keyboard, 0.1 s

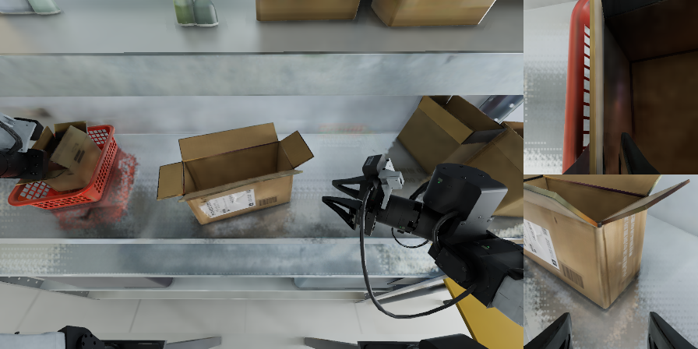R 151 351 229, -79 27 55, 58 2 82, 49. L -569 367 333, -38 68 63, 92 35 17, 13. Camera 465, -1 78 62, 100 1 0

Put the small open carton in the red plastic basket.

L> x1
